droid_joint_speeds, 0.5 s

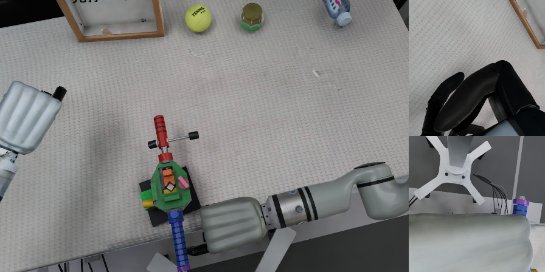R joints 45 -90 11 -96 -140 34 -7, 174 32 78, -28 22 -93, -12 96 26, 92, tips -23 73 130, -31 154 135, -29 87 77, -41 86 60, -60 81 54. L joints -58 -78 39 -78 63 99 26, 469 286 180, 41 -16 -90, 57 -73 39, 34, tips 18 93 114, 42 120 139, 36 84 80, 49 85 63, 64 81 53. Camera 154 62 770, 31 -8 -95, -22 -98 0

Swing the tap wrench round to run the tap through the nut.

[-0.16, -0.13, 0.14, -0.14, 0.08, -0.30, -0.21, 0.05, 0.000, 0.000, 0.000, 0.000, 0.000, 0.000, 0.000, 0.000, 0.000, 0.000, 0.000, 0.000, 0.000, 0.000, 0.000, 0.00, 0.00, 0.00, 0.00, 0.00, 0.00, 0.00, 0.59, 0.000, 0.000, 0.000, 0.000, 0.000, 0.000, 0.000, 0.000, 0.000, 0.000, 0.000, 0.000, 0.000, 0.000, 0.000]
